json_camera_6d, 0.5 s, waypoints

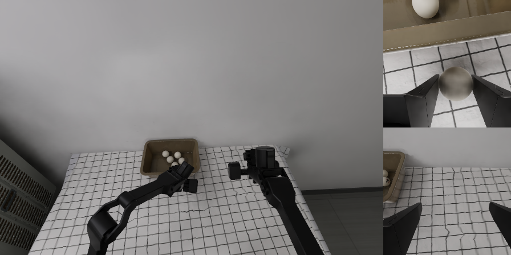R 230 156 748, -5 -6 100, 100 -5 4, 85. L -63 286 905, 3 28 96, 99 8 -6, 37. Camera 882, -2 -70 -71
{"right": {"position": [0.230, 0.156, 0.748], "rotation": [-0.051, -0.997, -0.065, 0.998, -0.054, 0.042], "gripper": 0.085}, "left": {"position": [-0.063, 0.286, 0.905], "rotation": [0.095, -0.956, 0.279, 0.995, 0.082, -0.058], "gripper": 0.037}}

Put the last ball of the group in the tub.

{"right": {"position": [0.230, 0.156, 0.748], "rotation": [-0.052, -0.996, -0.066, 0.998, -0.055, 0.043], "gripper": 0.086}, "left": {"position": [-0.103, 0.198, 0.844], "rotation": [0.117, -0.952, 0.284, 0.993, 0.114, -0.030], "gripper": 0.034}}
